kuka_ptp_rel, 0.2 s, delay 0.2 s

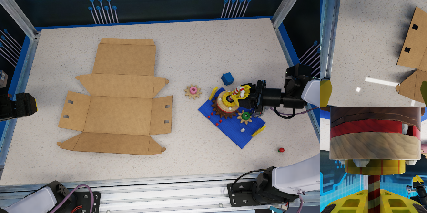R joints -23 93 49 -40 -64 96, 303 -260 102, 36 83 -43, -92 39 -1, 10. L joints 31 73 71 -69 6 16, 246 416 191, 34 7 -94, 18 -98 -1, 93. Camera -1 6 696, 42 -1 -91, -5 -100 -1

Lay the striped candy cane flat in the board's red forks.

R: PTP_REL {A1 1.81, A2 -0.03, A3 3.80, A4 -5.96, A5 4.05, A6 -10.38}
R: GRIP(3.5)
L: GRIP(93.0)
